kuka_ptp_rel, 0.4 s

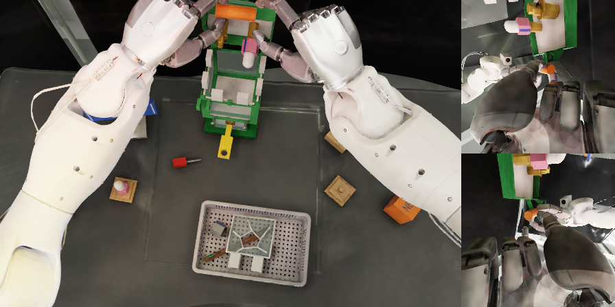R joints 97 -35 -16 73 -86 -49 3, 635 -32 388, 63 71 -31, -49 7 -87, 37, tips -50 -70 199, -47 -117 199, -25 -77 96, -5 -80 91, 13 -87 82. L joints 68 -25 37 62 -120 -25 18, 659 31 377, 60 -70 -39, 49 -6 87, 17, tips -42 82 193, -43 109 194, -25 77 98, -4 79 93, 14 85 83. Camera 237 13 950, 30 0 -95, 1 -100 0

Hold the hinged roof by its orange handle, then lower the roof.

R: PTP_REL {A1 -3.68, A2 1.26, A3 5.28, A4 -2.35, A5 -3.16, A6 2.18, A7 0.51}
R: GRIP(38.5)
L: GRIP(0.0)
